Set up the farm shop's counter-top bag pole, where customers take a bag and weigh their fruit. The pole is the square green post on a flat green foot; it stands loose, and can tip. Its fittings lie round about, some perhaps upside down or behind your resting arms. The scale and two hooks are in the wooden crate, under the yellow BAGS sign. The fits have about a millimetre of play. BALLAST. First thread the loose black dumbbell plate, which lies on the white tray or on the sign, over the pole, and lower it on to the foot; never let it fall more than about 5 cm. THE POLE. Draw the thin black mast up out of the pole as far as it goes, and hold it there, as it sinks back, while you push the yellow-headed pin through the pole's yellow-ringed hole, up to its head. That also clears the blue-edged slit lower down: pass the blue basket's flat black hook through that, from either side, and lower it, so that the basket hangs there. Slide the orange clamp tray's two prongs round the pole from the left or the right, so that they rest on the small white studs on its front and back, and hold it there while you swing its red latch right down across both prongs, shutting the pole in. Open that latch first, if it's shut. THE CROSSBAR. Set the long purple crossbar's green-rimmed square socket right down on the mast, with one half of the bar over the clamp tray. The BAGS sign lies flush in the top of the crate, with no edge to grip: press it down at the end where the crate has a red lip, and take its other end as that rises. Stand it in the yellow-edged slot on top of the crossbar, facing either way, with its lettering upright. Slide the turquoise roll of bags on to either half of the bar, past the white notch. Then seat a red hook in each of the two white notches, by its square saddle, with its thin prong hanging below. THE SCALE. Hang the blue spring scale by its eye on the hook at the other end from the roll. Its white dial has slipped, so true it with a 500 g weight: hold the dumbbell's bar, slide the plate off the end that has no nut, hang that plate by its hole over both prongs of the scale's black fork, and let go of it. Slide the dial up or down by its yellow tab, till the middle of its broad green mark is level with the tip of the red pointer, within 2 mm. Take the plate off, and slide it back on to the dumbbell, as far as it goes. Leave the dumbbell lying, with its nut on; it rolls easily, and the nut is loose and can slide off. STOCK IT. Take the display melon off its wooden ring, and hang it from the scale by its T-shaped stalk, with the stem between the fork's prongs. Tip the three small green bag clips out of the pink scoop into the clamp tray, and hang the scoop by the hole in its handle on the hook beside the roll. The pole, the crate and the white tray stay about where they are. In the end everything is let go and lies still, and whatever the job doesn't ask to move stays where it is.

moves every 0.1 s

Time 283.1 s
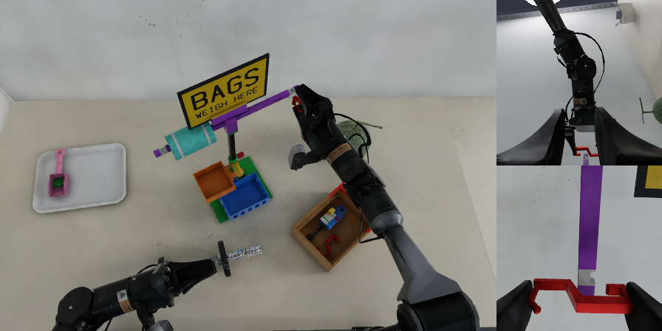C564 R526668373450498586497400496068 L485673285594493532503599512023

R497501502
hold
hold
hold
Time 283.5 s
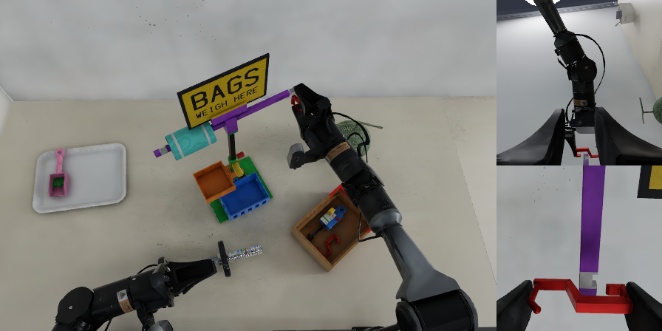C564 R526669373450499586497400496068 L485673285594493532503599512023

R497501503500503501490
R496502507502505502490
R496502509502505502490
R497502509501503501490
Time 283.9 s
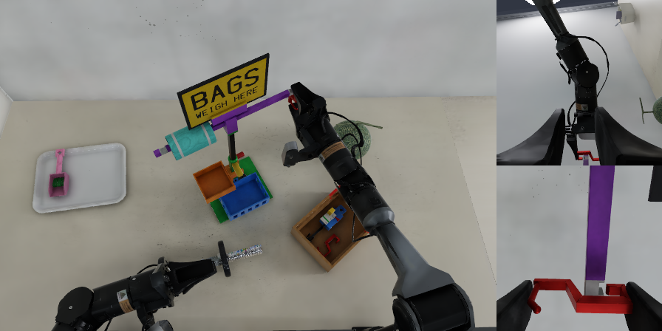C564 R524670375453497588498400496068 L485673285594493532503599512023

R496500507
R496499506
R500502505503500496490
R503504504505501491490
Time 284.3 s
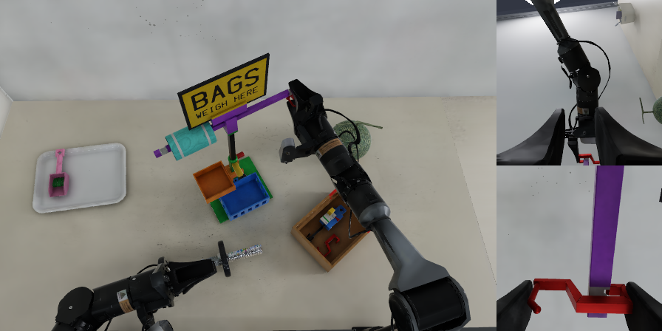C564 R523670377454497589496400495068 L485673285594493532503599512023

R503505502507501488490
R505505502508501486490
R505506501505501490490
R505508500503500495490
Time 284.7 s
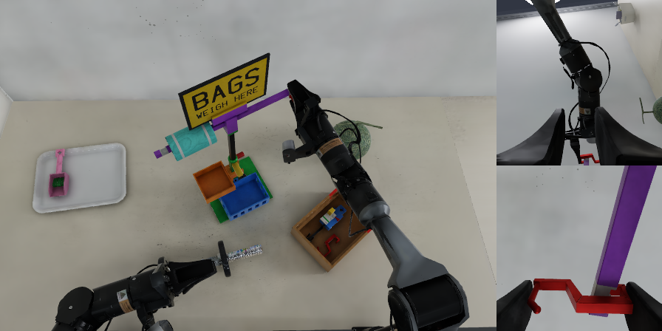C564 R524671378454496589484402487068 L485673285594493532503599512023

R504509499
R503509499499500500490
R500508497
R497505496500499500490
